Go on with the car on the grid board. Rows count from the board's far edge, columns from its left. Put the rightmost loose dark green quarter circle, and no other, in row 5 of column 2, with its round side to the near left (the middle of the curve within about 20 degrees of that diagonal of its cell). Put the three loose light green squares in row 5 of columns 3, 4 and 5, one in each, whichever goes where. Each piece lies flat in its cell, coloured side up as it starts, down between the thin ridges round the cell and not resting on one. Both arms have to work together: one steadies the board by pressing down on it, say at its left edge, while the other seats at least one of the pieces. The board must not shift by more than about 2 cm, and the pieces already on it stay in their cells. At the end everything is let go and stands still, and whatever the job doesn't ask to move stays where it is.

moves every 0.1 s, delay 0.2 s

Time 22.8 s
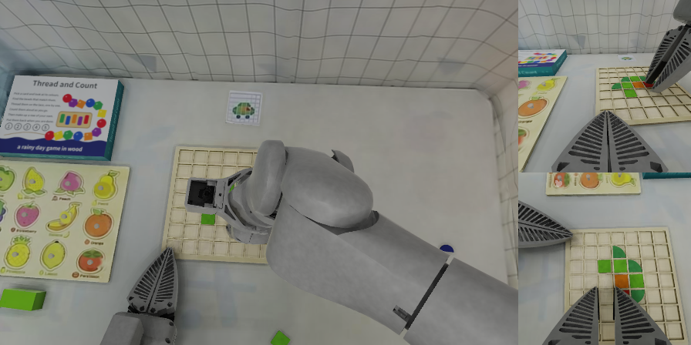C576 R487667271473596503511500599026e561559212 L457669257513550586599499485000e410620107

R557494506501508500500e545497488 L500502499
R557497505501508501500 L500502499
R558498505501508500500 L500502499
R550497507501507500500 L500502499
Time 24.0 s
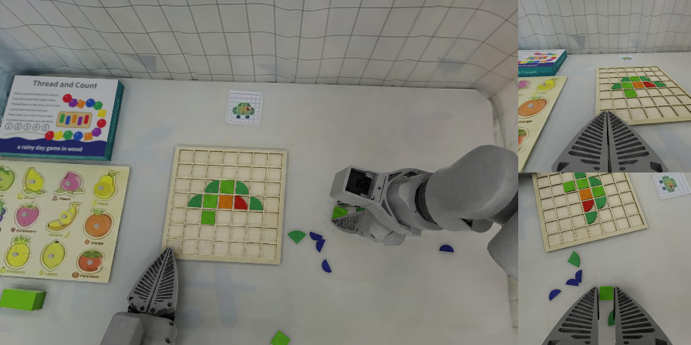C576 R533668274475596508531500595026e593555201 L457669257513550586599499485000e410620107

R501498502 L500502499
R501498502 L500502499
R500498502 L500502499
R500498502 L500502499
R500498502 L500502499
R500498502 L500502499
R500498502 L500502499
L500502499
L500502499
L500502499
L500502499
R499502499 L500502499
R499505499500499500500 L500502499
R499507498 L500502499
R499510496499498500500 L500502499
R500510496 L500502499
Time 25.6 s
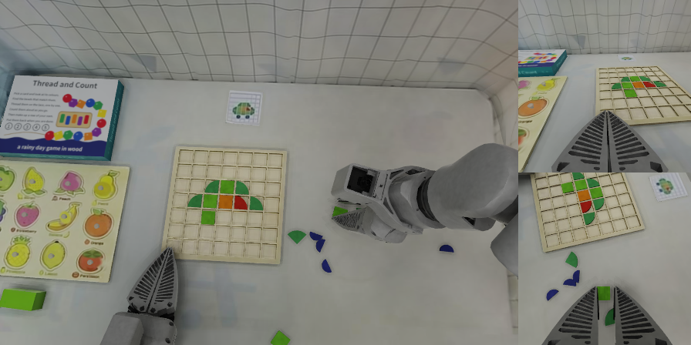C576 R533668275474596509531499595026e593555201 L457669257513550586599499485000e410620107

R499508496 L500502499
R500507495 L500502499
R500506496 L500503499
R500506496 L500503499
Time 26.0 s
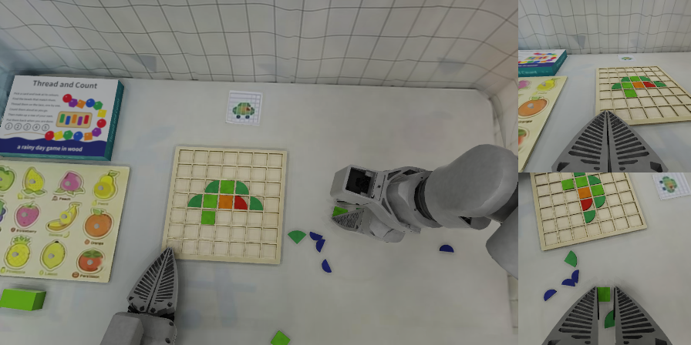C576 R533669275474596508529499596026e593556201 L457669257513550586599499485000e410620107

R500506496 L500503499
R500506496 L500503498
R500506497 L500503498
R500505497500500499495 L500503498
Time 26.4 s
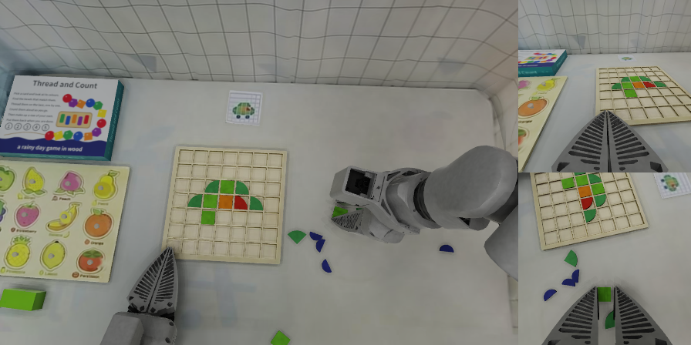C576 R533670275474596508529500596026e593557201 L457669257513549586599499485000e410620107

R500504498500500500495 L500502499
R500503497499500500495 L500502499
R500502497499500500495 L500503499
R500502497499500500495 L500503499
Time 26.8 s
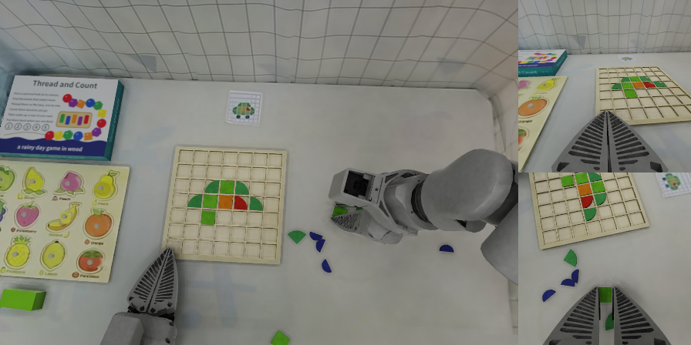C576 R533671275474596509529499596022e593557201 L457669257513549586599499485000e410620107

R500502497499500500495 L500502499
R500502498499500500495 L500502499
R500501498500500500495 L500503499
R500501499500500500495 L500503499
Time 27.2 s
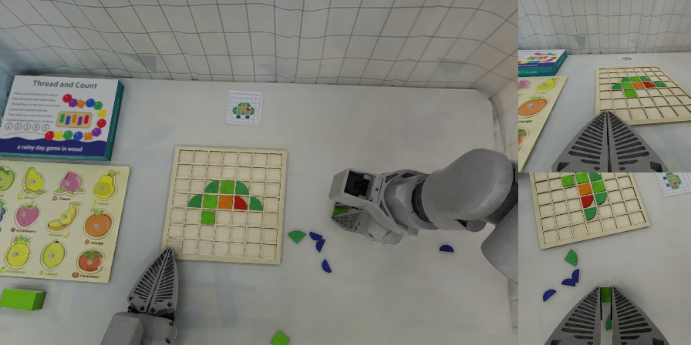C576 R533671274474596508529500596016e593557201 L457669257513549586599499485000e410620107

R500501499500500500508 L500502499
L500502499
L500503499
L500503499
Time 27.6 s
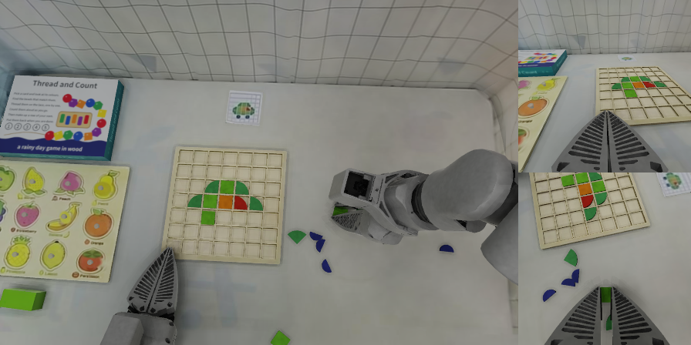C576 R533671274474596508529500596016e593557201 L457669257513549586599499485000e410620107

L500502499
L500502499
L500503499
L500503499
R500501499499500500514 L500502499
R500502499499500500508 L500502499
L500503499
L500503499
R500502500500500500495 L500502499
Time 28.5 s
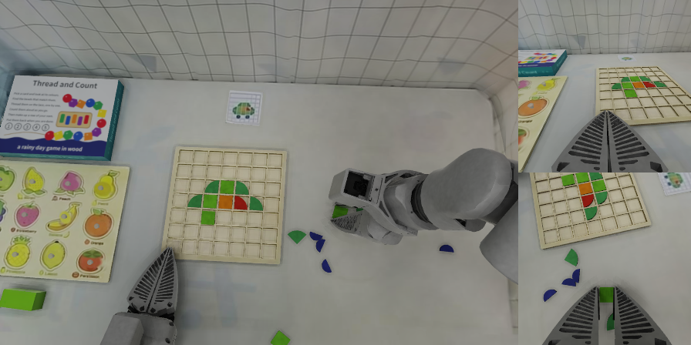C576 R533672274474596508529500596024e592558201 L457669257513549586599499485000e410620107

R500502500500500500495 L500502499
R500501499500500500495 L500503499
R500501499500500500495 L500503499
R500499499500500500495 L500502499
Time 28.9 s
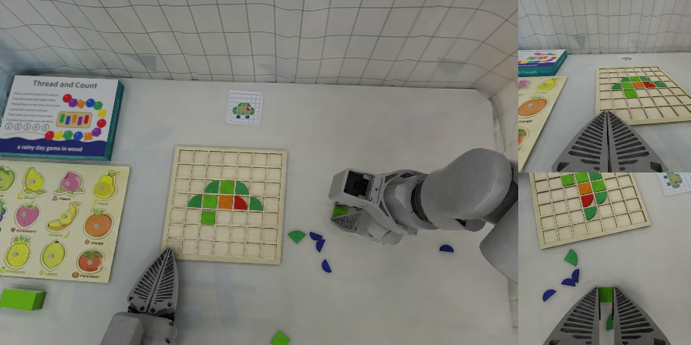C576 R533672274474596508529500596021e592558201 L457669257513549586599499485000e410620107

R501498499500500500495 L500502499
R501498499500500500495 L500503499
R501498500500500500508 L500503499
R501498500 L500502499
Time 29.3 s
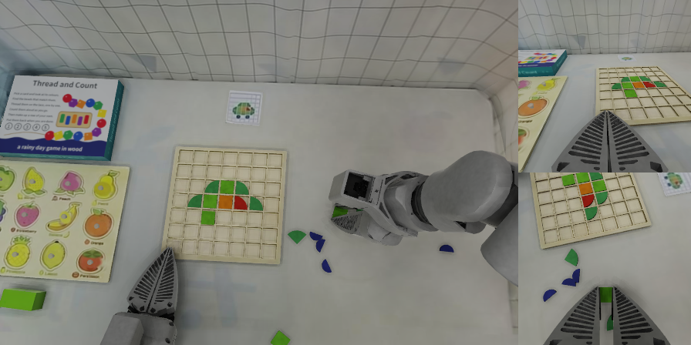C576 R533672274474596508529500596019e593557201 L457669257513549586599499485000e410620107

R501498501 L500502499
R501498501 L500503499
R501498501 L500503499
R501498501 L500502499
R500498502 L500502499
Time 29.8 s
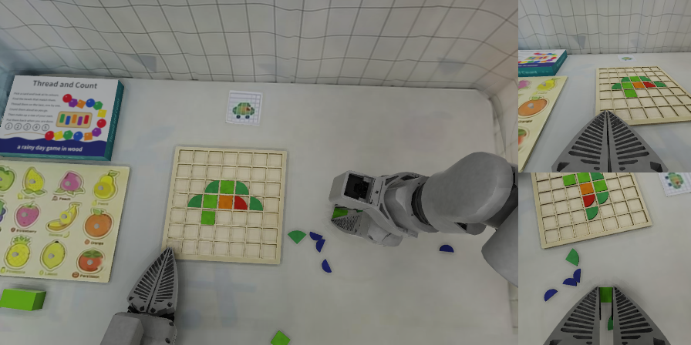C576 R533672273474596508529500596019e593557201 L457669257513549586599499485000e410620107

R500498502 L500503499
L500503499
L500502499
L500502499
L500503499
R499496500 L500503499
R499493500 L500502499
R487488499500499500500 L500502499
R476485499499497500500 L500503499
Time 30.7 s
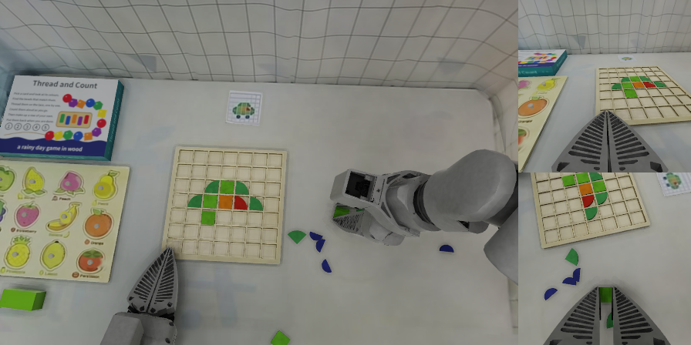C576 R533670274474596508529500596019e592557201 L457669257513549586599499485000e410620107

R454485499500494501500 L500503499
R440489499500493501500 L500502499
R434495498500492500500 L500502499
R434500495500491500500 L500503499
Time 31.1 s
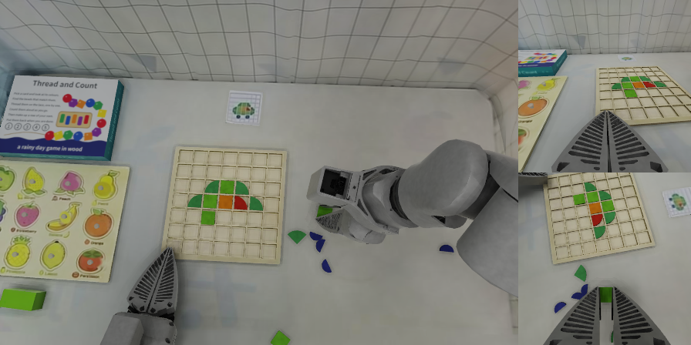C576 R522665274474596507524500597019e586555205 L457669257513549586599499485000e410620107

R433504493499491500500 L500503499
R433506493499492501500e449518510 L500502499
R441508494499493501500e454519505 L500502499
R453512491498494500500 L500503499
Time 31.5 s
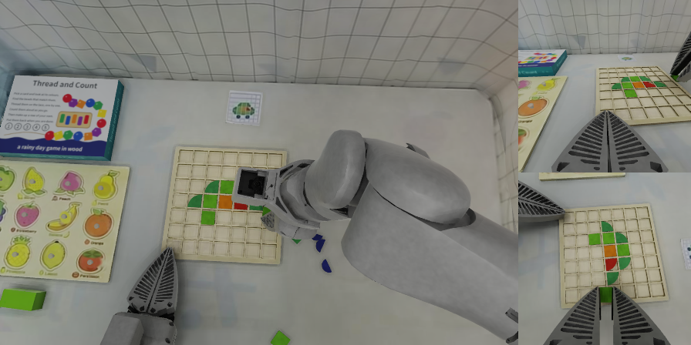C576 R496663274474596504513499599019e569556211 L457669257513549586599499485000e410620107

R466511494499495500500 L500503499
R476510495500497501500 L500502499
R488510496 L500502499
R494509497 L500503499
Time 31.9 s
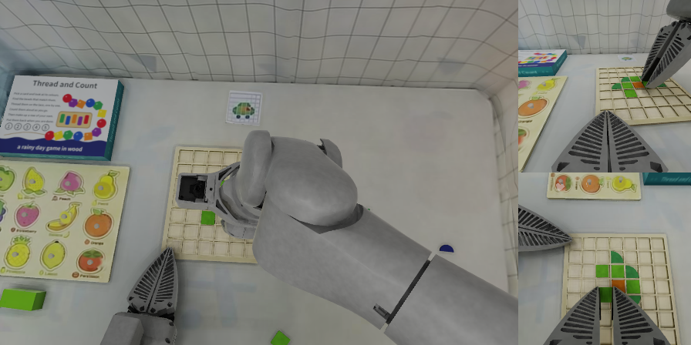C576 R480666273474596502506500600019e555562212 L457669257513549586599499485000e410620107

R497507499 L500503499
R497505499 L500502499
R498503498 L500502499
R498503498 L500503499
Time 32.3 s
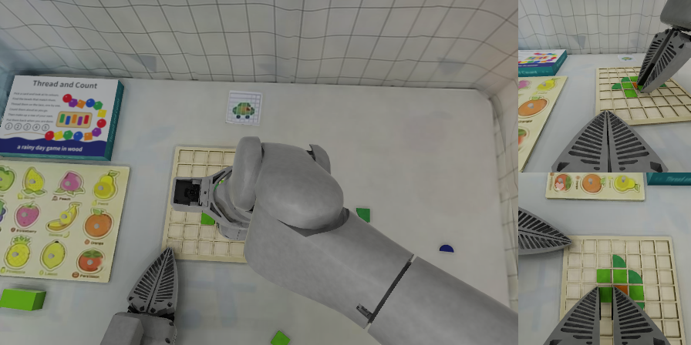C576 R479669272473596502506500600019e553564211 L457669257513549586599499485000e410620107

R498503498 L500503499
R498503498 L500502499
R499501499 L500502499
L500503499
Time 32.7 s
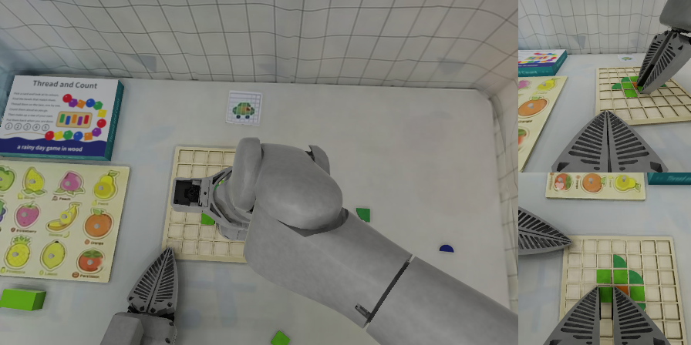C576 R479669272473596502505500600019e553564211 L457669257513549586599499485000e410620107

L500503499
L500502499
L500502499
L500503499
L500503499
L500502499
L500502499
R500500500500500500514 L500503499
R500500500500500500506 L500503499
L500502499
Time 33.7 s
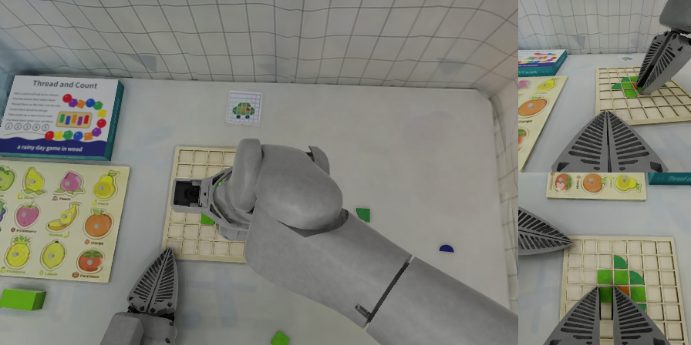C576 R478670272473596501505500600022e553564211 L457669257513549586599499485000e410620107

L500502499
L500503499
L500503499
L500502499
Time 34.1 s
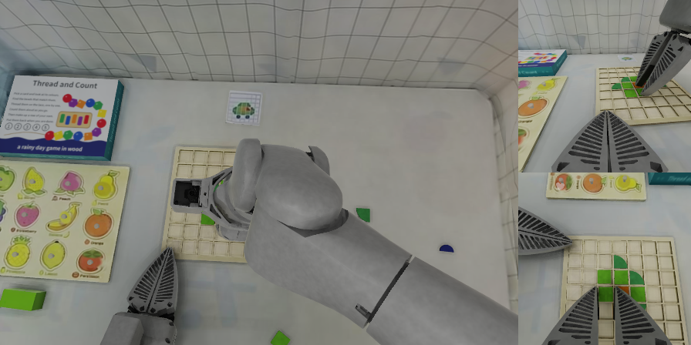C576 R478670272473596501505500600026e553564211 L457669257513549586599499485000e410620107

R500500500500500500492 L500502499
R500500500500500500492 L500503499
R500500500500500500486 L500503499
R500500500500500500489 L500502499
L500502499
L500503499
